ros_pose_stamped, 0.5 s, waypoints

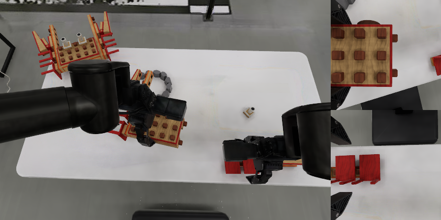R 309 -181 81, 0 0 -100, 100 2 0, 91. L 405 117 119, -6 -25 -97, -97 25 0, 95. Camera 213 86 740, 39 1 -92, 2 -100 0
right_pose: {position: {x: 0.3092, y: -0.1811, z: 0.0813}, orientation: {x: -0.699, y: -0.715, z: 0.000, w: 0.000}}
right_gripper: {position: 0.0906}
left_pose: {position: {x: 0.4055, y: 0.1166, z: 0.1187}, orientation: {x: 0.608, y: -0.783, z: 0.081, w: 0.102}}
left_gripper: {position: 0.0952}

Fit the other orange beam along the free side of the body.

right_pose: {position: {x: 0.3085, y: -0.1807, z: 0.0220}, orientation: {x: -0.699, y: -0.715, z: 0.000, w: 0.000}}
right_gripper: {position: 0.0895}
left_pose: {position: {x: 0.4059, y: 0.1162, z: 0.1193}, orientation: {x: 0.607, y: -0.784, z: 0.083, w: 0.102}}
left_gripper: {position: 0.0544}
